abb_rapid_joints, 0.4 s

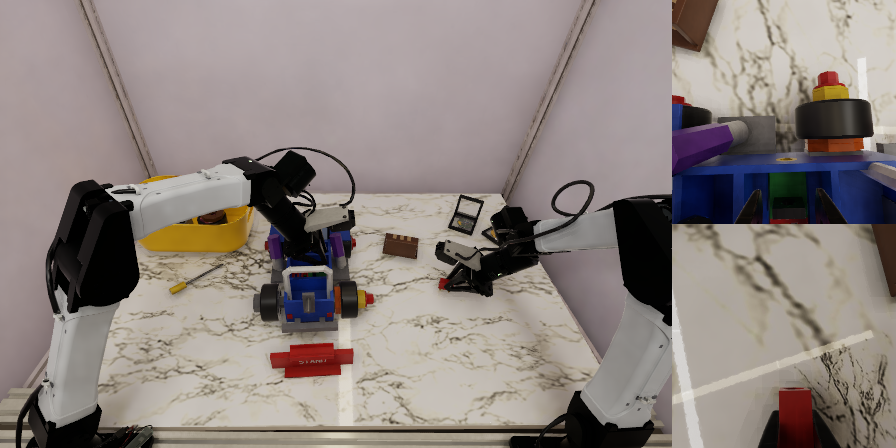R joints 4 105 57 -26 -37 -63, 350 -278 27, 20 61 -77, 95 -30 0, 16. L joints -41 122 109 -54 24 42, 340 27 130, 2 -53 -85, -100 -5 0, 32. Camera -161 -1 647, 76 0 -65, 0 -100 1
T_ROB_R: MoveAbsJ [4.2,104.9,57.3,-25.9,-37.0,-63.4], vmax, fine, tool0;
T_ROB_R: g_MoveTo 15.9;
T_ROB_L: MoveAbsJ [-41.0,121.5,108.6,-53.7,24.0,42.3], vmax, fine, tool0;
T_ROB_L: g_MoveTo 32.2;

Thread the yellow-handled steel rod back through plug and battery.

T_ROB_R: MoveAbsJ [5.6,105.2,58.0,-25.2,-36.6,-61.8], vmax, fine, tool0;
T_ROB_R: g_MoveTo 27.2;
T_ROB_L: g_MoveTo 33.7;
